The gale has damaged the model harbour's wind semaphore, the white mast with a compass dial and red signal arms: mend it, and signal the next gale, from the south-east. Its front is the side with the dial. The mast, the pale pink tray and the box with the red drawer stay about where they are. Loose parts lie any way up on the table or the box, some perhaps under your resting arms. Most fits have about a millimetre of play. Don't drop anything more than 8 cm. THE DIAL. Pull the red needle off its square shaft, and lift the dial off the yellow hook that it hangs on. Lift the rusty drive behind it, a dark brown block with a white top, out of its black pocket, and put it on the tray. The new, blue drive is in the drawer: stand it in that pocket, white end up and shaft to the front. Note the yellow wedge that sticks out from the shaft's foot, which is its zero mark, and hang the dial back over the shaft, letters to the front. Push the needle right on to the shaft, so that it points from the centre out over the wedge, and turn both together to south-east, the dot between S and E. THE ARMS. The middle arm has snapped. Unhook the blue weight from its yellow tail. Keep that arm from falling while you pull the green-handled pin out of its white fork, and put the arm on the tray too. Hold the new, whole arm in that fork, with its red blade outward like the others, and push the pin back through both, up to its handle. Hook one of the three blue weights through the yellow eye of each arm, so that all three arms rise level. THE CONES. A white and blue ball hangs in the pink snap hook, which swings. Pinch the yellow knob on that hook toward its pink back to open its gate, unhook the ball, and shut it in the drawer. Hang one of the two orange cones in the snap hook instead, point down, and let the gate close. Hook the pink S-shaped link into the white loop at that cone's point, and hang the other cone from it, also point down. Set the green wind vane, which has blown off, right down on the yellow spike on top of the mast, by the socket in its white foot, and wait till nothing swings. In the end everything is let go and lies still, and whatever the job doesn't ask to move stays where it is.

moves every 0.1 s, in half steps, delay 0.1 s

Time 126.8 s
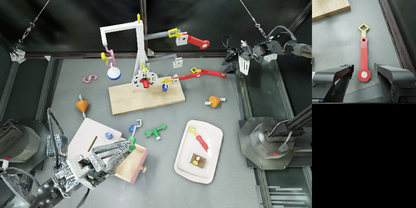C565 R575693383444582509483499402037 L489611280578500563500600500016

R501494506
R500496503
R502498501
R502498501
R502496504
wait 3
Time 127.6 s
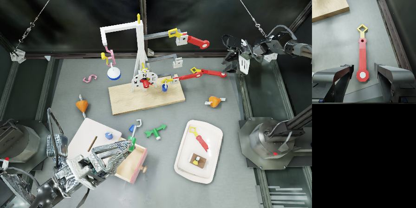C565 R575692384444582510482500402037 L489611280578500563500600500015

hold
R493524492497500500500
R487548488
R481560485
R475558486494500498500
R476542492
R481528498497498500500
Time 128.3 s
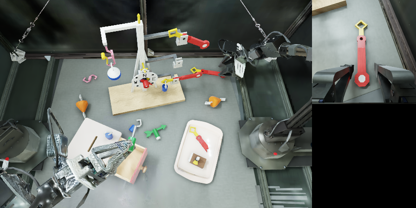C565 R573700384444582511481500402037 L489611280578500563500600500015

R488516499
R494510498
R494508495
R495508494
R496506495
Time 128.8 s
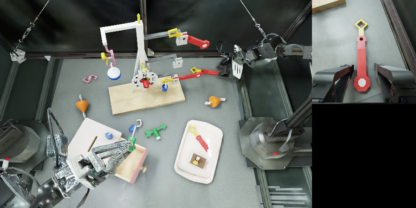C565 R572702385444582511481500402037 L489611280578500563500600500015

R495508494
R495506494
R495504496
R498502499498500499469
R500500500500500500469
R500500500500500500482
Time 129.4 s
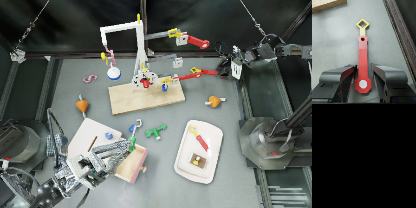C565 R571702384444582510482500402016 L489611280578500563500600500015

R502500501500502500492
R502500501500502500492
R500500500500500500492
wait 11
R502474501
R500446503503502500490
R495428504511506496490
R488426503518510493490
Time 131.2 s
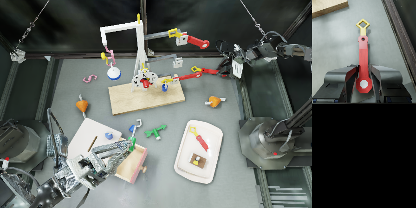C565 R572696384445582512480500402016 L489611280578500563500600500015

R472428491529518492490
R462430481538526493490
R451418472549534502490
R447406467559538512490
R446394462563532526490
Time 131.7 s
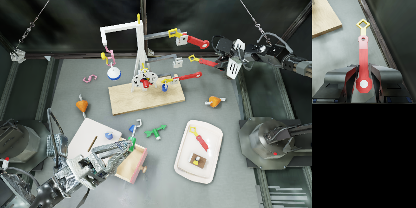C565 R562679380452574547460529413016 L489611280578500563500600500015

R446388459565526534490
R462406461555516527490
R467426465546500522490
R461414463559488518490
R448402446581472499490
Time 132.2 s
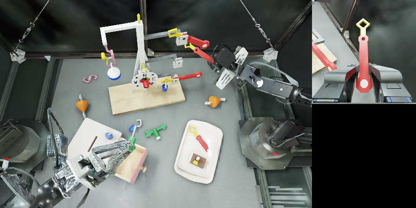C565 R552658372446537575445552435016 L489611280578500563500600500015

R436394429597462485490
R447422434594464466490
R456444446591470456490
R466462456581478453490
R469472461574482456490
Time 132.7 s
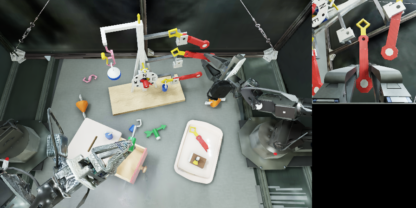C565 R540641359429501570479595478016 L489611280578500563500600500015

R481484475545490474490
R491496488520496490490
R497500498
R498504499
hold
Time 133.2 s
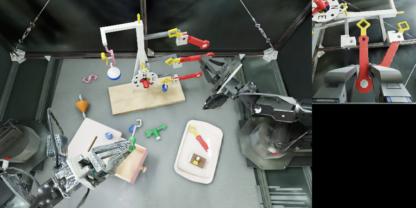C565 R538638356426495567491600497016 L489611280578500563500600500015

hold
hold
hold
hold
hold
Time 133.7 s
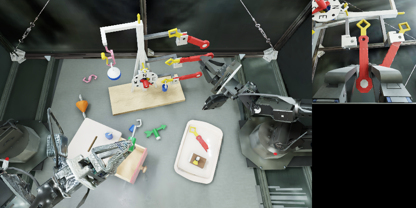C565 R538639356426495567491600497016 L489611280578500563500600500015

hold
R496494509500500503490
R492492517502500504490
R491488521
R492484524504502505490
R491486521504502505490
R494488518504502505490
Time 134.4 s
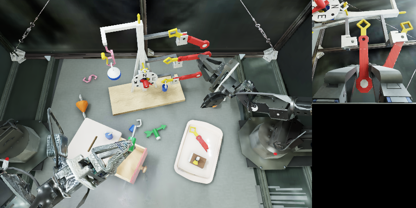C565 R536639359425494566490599497016 L489611280578500563500600500015

R496492512503502502490
R501498508
R501500506503500500490
R502498507
R504498505
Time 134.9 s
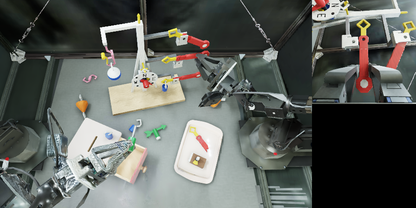C565 R535640359424494565491600498016 L489611280578500563500600500015

R504498505
R504498505
R504498505
R505498504
R505498504
R502498501
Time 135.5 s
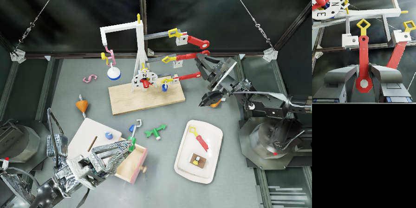C565 R535640360425494566491600499016 L489611280578500563500600500015

hold
hold
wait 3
R502506501
R503512502500502497490
R502510501
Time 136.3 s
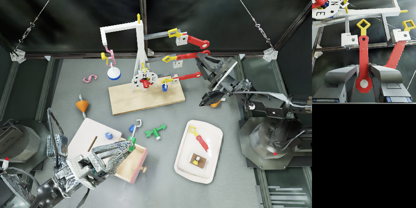C565 R536640360425493566490600499016 L489611280578500563500600500015

R500508500
R498506499
hold
R497504498
R498504499
R498504499
R498504499
hold
R498504499
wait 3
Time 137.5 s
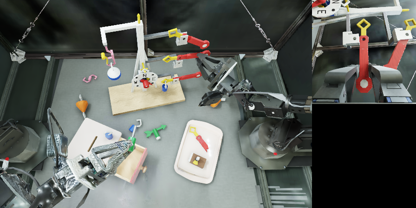C565 R536641360426494567491600499016 L489611280578500563500600500015

hold
R500496500
hold
R498500499 L523518530499490502490
R498506499 L542538560498478503490
R498510499500498503490 L558552592496470502490
R498512499 L562554610496466502490
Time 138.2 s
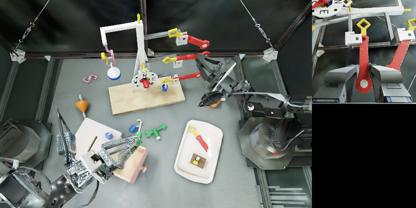C565 R536643360425494566491600499016 L495617288571502570499600499015

R502514501499500504490 L563556618499468502490
R503514502 L563558618499472502490
R503510502 L563558618498476499490
L563556616500480497490
L562554617502484497490
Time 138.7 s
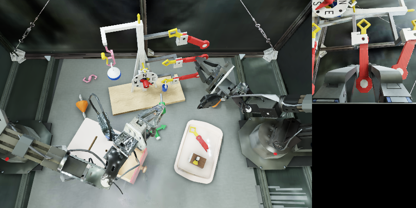C565 R536645360425494566490600499016 L510631314555503584497600498015

L562554617502486497490
L559550610502490497490
L556546608502492497490
L545532592505498496490
L538518579505500496490
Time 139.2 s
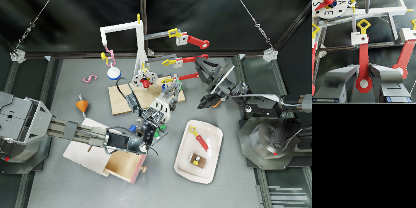C565 R536645360425493566490599498016 L523645339548501588497600500015

L522500544
L509490517
L503486500
L502486494
L503488492
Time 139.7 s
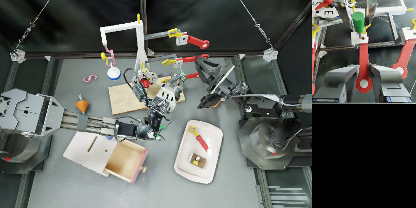C565 R536645360425493566490599498016 L525646345548500588497600502015

L502486494
L501488496
L501488496
L500490497
L500490497
L500492497
L498494499
L497494500
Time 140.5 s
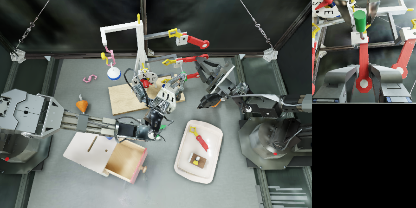C565 R536645360425493566490599498016 L526646345548499588498600502015

L497496500
L500496500
hold
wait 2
R500502500 L496500505500494500490
R500504500496500499490 L496502509500488500490
